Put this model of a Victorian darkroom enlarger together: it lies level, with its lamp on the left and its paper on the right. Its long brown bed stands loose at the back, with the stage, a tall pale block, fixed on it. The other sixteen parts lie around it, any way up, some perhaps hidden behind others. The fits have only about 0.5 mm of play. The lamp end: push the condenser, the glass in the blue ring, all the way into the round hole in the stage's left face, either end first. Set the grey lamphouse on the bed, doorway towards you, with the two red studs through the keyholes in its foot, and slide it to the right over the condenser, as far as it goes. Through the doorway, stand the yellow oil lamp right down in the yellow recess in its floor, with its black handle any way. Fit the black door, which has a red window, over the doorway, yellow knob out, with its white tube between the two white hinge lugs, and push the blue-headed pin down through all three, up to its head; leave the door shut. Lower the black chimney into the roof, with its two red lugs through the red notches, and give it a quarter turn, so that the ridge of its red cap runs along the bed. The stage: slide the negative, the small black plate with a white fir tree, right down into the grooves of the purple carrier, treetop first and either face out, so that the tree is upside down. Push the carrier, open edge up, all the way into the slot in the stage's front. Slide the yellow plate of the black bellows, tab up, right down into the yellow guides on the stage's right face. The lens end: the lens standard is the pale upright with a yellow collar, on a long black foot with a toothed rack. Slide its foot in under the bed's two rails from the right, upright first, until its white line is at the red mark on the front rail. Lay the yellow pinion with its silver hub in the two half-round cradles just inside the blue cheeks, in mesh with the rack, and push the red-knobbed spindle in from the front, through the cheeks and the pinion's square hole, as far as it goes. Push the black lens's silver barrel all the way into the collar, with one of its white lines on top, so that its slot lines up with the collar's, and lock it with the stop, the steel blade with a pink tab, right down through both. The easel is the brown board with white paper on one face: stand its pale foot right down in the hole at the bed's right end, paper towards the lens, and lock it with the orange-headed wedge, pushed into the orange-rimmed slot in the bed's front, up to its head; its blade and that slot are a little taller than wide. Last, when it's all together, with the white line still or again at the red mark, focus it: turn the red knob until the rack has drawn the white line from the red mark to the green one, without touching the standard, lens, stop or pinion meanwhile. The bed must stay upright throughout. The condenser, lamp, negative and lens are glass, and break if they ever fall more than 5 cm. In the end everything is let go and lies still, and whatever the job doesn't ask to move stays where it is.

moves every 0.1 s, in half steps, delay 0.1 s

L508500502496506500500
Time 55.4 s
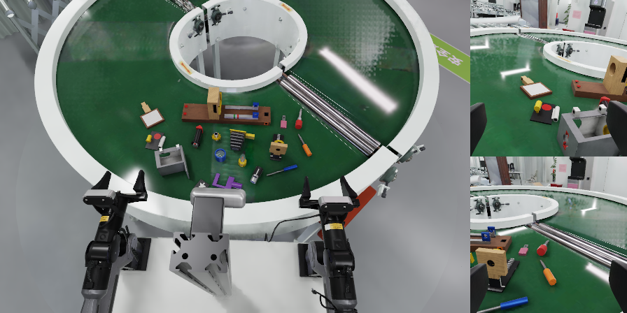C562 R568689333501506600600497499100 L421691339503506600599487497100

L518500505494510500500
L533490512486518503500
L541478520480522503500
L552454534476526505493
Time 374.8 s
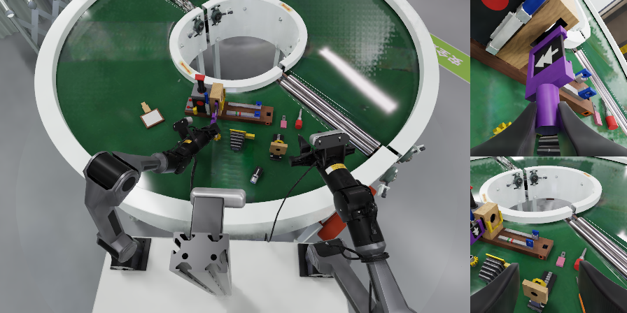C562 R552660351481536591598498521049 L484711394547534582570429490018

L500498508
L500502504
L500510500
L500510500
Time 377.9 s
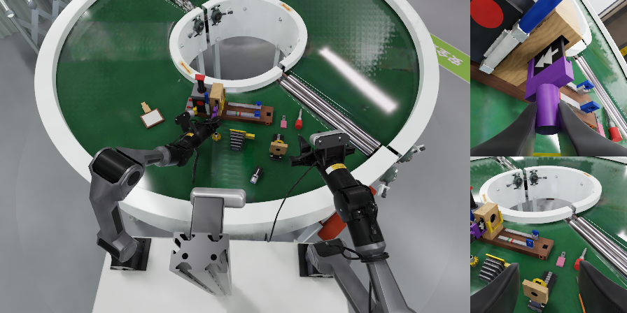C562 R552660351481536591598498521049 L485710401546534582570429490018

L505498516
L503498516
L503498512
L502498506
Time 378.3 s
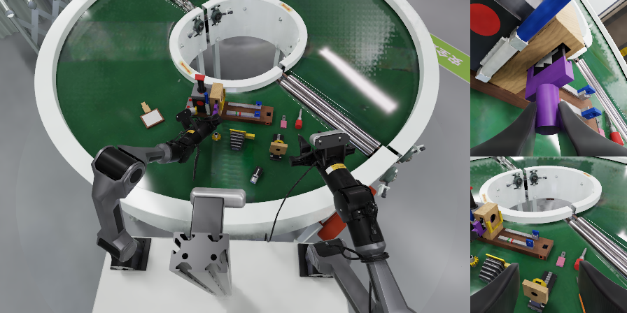C562 R552660351481536591598498521049 L485711404546533582570429490018

hold
hold
hold
L502498508
L503498518
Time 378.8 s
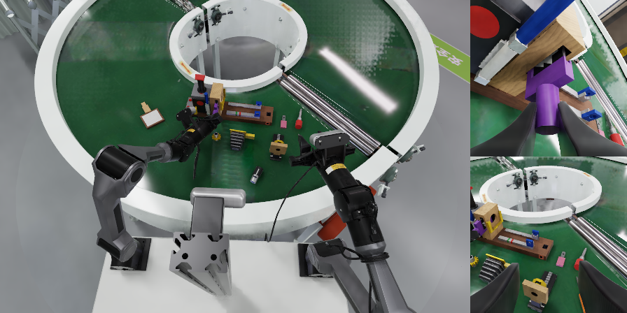C562 R552660351481536591598498521049 L485711405546533582570429490018

L503498524
L503498524
L503498516
L503496514
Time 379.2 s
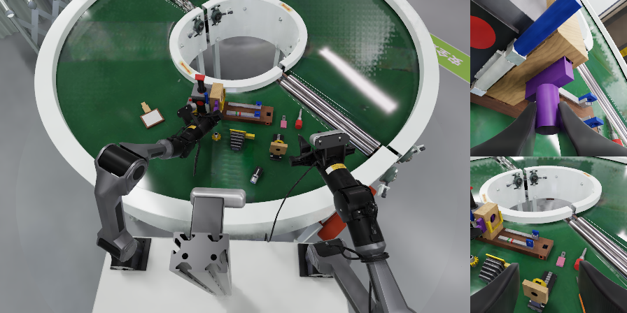C562 R552660351481536591598498521049 L486710409546534582570429490018

L503496516
L503498518
L503496516
L501494516
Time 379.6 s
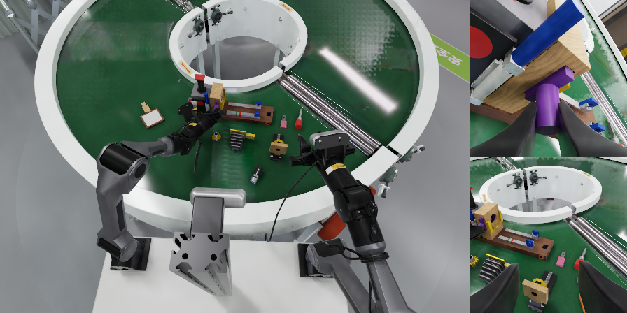C562 R552660351481536591598498521049 L486710411546534582570429490018

L500496510
L500496504
L500496502
L500496502
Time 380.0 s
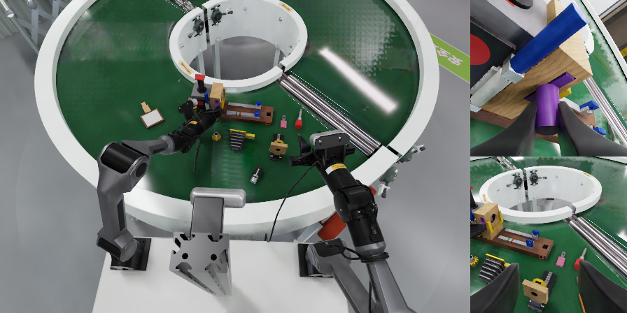C562 R552660351481536591598498521049 L486710412546534582570429490018

L500496502
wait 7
L500500500500500500490
L500502498
L500500498500500500524
L500502498500500500524
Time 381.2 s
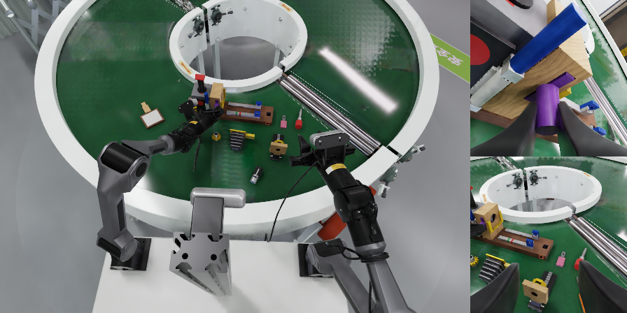C562 R552660351481536591598498521049 L486710413546534582570429490022

L500502498500500500515
L500504496
L500506496
L500506496
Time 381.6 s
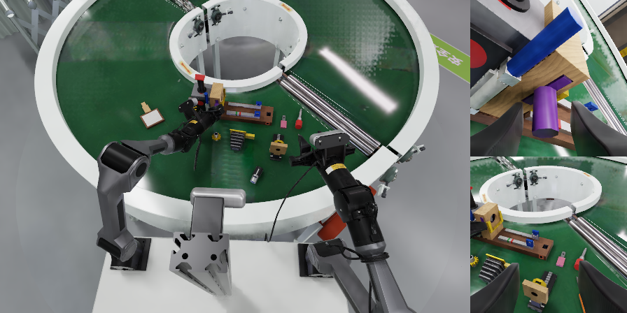C562 R552660351481536591598498521049 L486710413546534582570429490040

L498504496
L498504498
L498504498
L498504496
L500504496
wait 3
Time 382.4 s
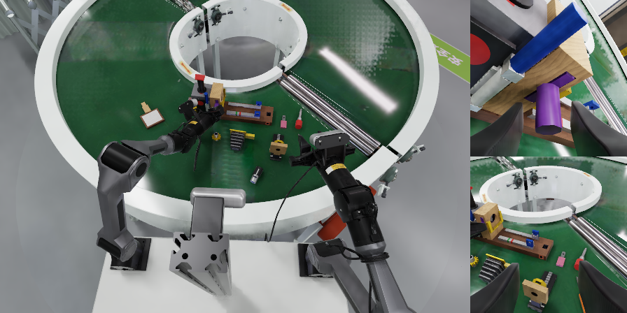C562 R552660351481536591598498521049 L486710412546534582570429490040

R494500504498496494500 L491496488
R490500506496494490500 L485492475
R483508517491488482500 L474480453
R477518525489484477500 L467466439
R483516519493486482500 L476470457
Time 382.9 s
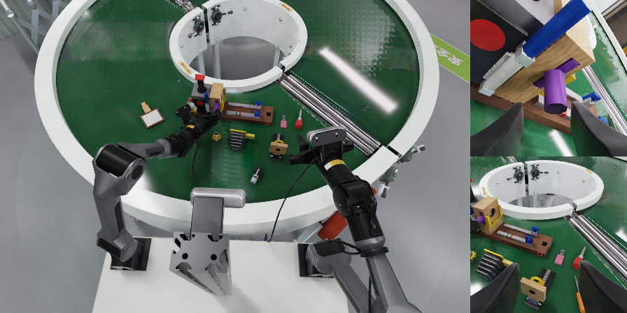C562 R551660353480540590597493524049 L483710407546535581570429491040

R481516519491486482500 L474460465504500506500
R477518523489484482500 L468448465505502512500
R477520527489484480500 L464444462503502516500
R475522529489480480494 L460448460501502522500
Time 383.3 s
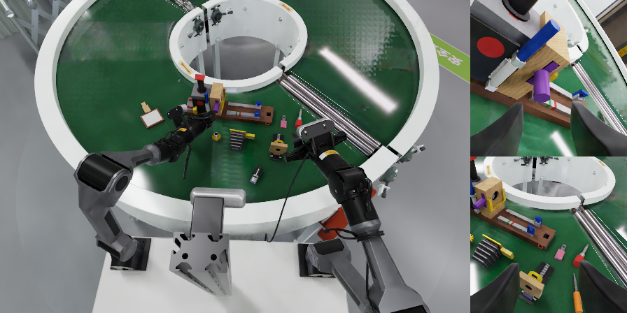C562 R548664357478548585593484533049 L478701400546533583572431488040

R473524529487480481494 L460454456501502528500
R471522527487478481500 L460456452502504532500
R473524527487480481500 L458460450502504532500
R471526525487478481500 L453466448501504530500
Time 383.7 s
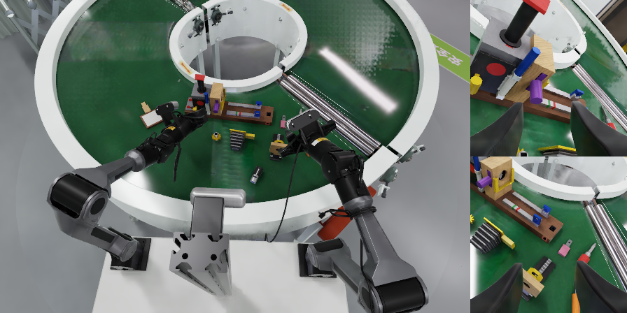C562 R545669364476558578586476544043 L472689393543535583580443483040

R469526525487478483500 L453470448501504530500
R469526523487478483495 L455474446502506532500
R467526522487476485495 L455478446502506534500
R469526520487476485500 L457482446500506534500
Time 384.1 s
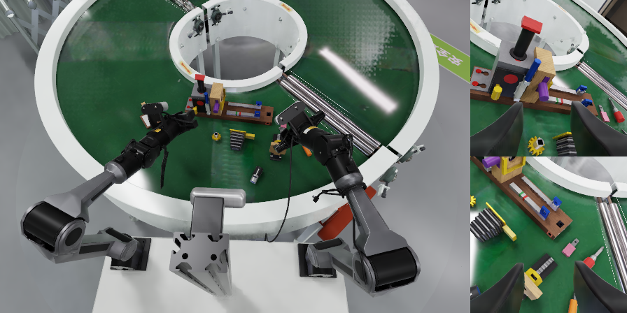C562 R541675370474566570578471556040 L464679384540536584587456477040

R467528518487476485500 L455486444500506536500
R467530518487474487500 L453490444500506536500
R467530516485474487500 L453494446500504536500
R467530514485474487500 L453496446500504536500
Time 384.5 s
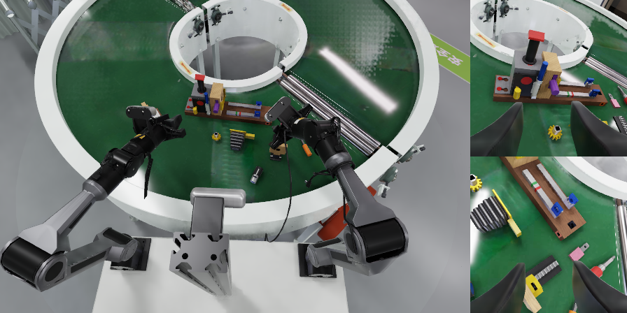C562 R537683377473574561567469568039 L456671374537537586592473472040

R467530512485474489500 L451496448500502534500
R466530508487474489500 L452498450500500534500
R462538508485470489494 L454500454497498530500
R460544508483466487494 L454502456497496526500
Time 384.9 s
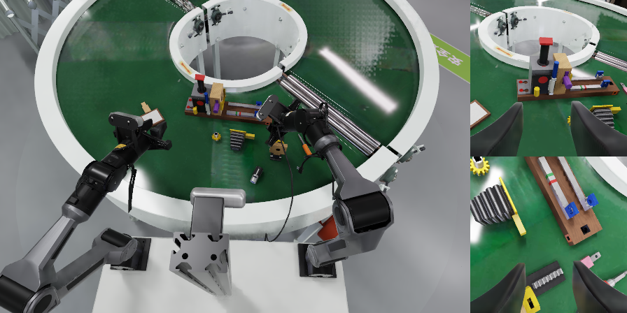C562 R533691383472581551554469578038 L448663363532535588595489470040

R466530500488472491500 L465510474495496520500
R468530496488472493500 L477518483491498514500
R468528494488472493500 L486524491488500509500
R470524491488472495500 L494526494486500507500
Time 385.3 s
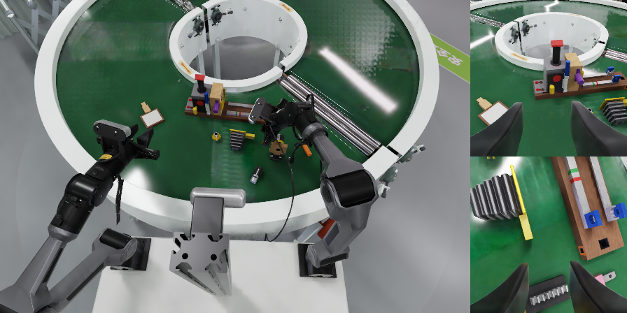C562 R528702388472587540539472588034 L441659356528533590596499471040

R473518487488474497500 L500528504486500503500
R475508483490478498500 L505532512486500503500
R479498479492482498500 L507532516486500503500
R481490477494484500500 L507534518484500503500
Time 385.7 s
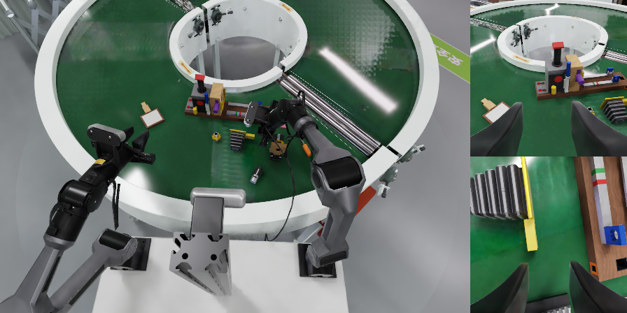C562 R525711390471590532527476593034 L440658353528532591596500471040

R483484475494486500500 L507532518484500503500
R483480473496488502500 L507532518484500503500
R483478471496490502500 L507528516486500503500
R481476471496490504500 L505518512492500500500
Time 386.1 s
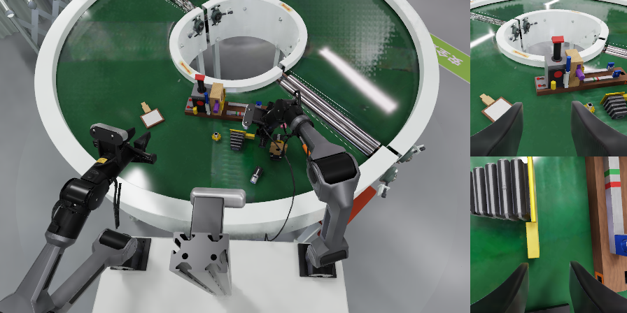C562 R524715391472591529522477595034 L440660354528535589596500470040

R481476473496490504500 L502506506
R483472475496492504500
R485466475498494504500
R489462475498494504500
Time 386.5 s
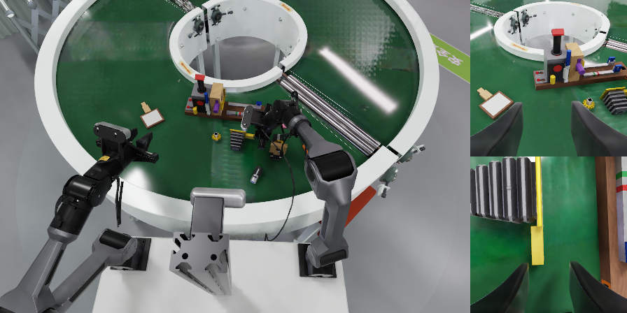C562 R523718391471592527519478596034 L440662355528538588596499471040

R489458473498494504500
R489458473498496504500
R491458472498496506500
R491460470498496504500
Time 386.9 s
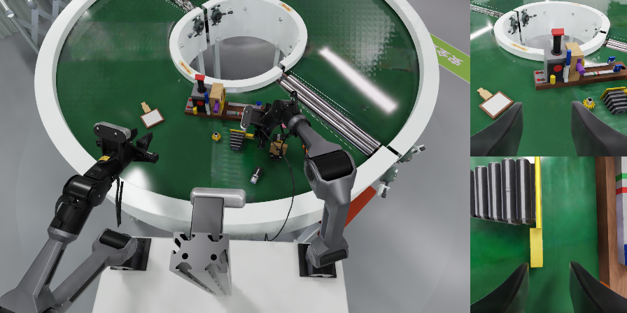C562 R522718391471592527518478596034 L440662355528538588596499470040

R493464474
R495474480
R497490486
R500498492
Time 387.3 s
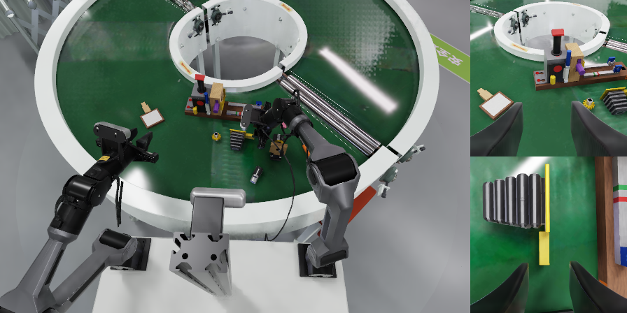C562 R521713389469591526517478596034 L440662355528538588596499470040

R500502496
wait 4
R496514504
R492528506
R487540513
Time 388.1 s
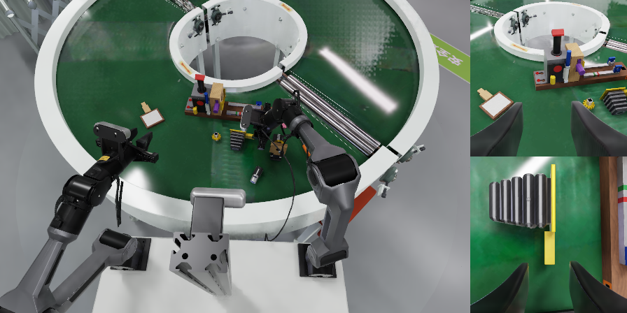C562 R521713388469592525517479596034 L440662355528538588596499470040

R485550517
R491538514
R493530512
R493526512
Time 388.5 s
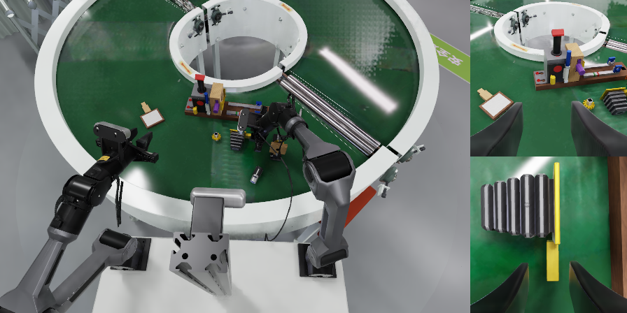C562 R519719389469592525517480596034 L440662355528538588596499470040

R494520510
R496516508
R500510506
R500508506
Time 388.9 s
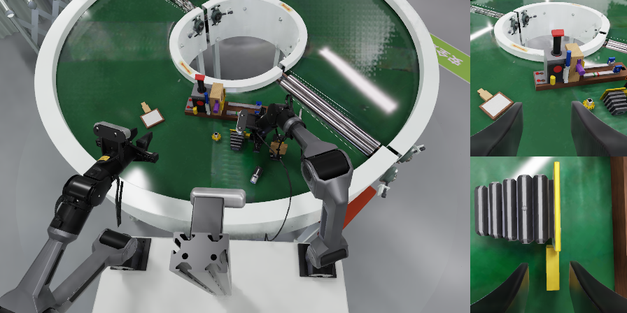C562 R518721390469592525518480596034 L440662355528538588596499470040

R500506506
R500506506
R500504504502500500466
R500502504500500500466
R500502502500500500482
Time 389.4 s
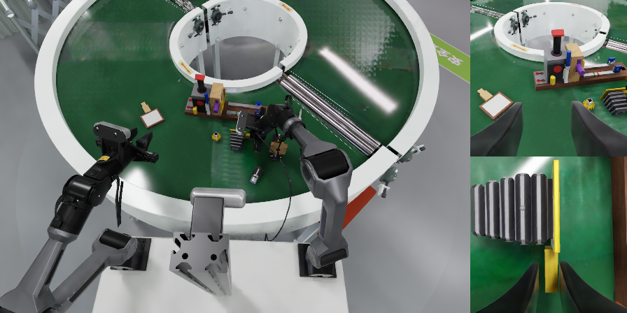C562 R518722390469592526517479596014 L440662355528538588596499470040

R500502500500500500491
R500500500500500500491
R500500500500500500491
R502492500
R502480500
R502470500
R502458500
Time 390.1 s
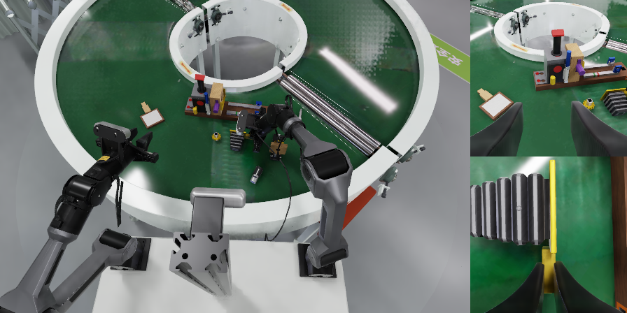C562 R518722390469592525517480596009 L440662355528538588596499470040

R502460504
R502466504
R502472506
R502474506
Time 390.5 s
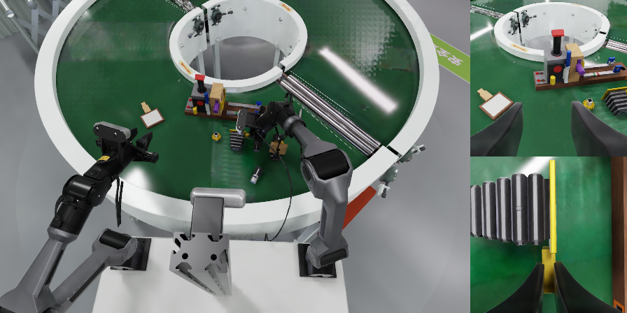C562 R518720390469592523516481597009 L440662355528538588596499470040

R502474506
R502476504
R502480504
R502486504
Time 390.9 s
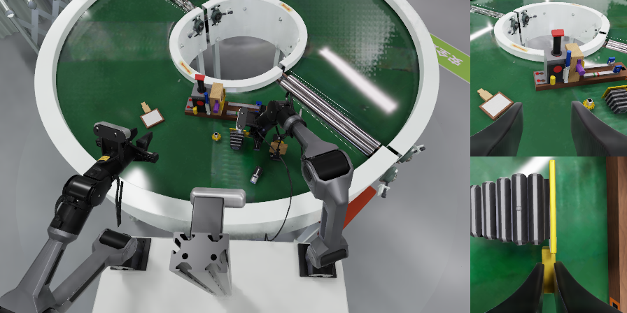C562 R518718390469592525516480597009 L440662355528538588596499470040

R502494502
hold
hold
hold
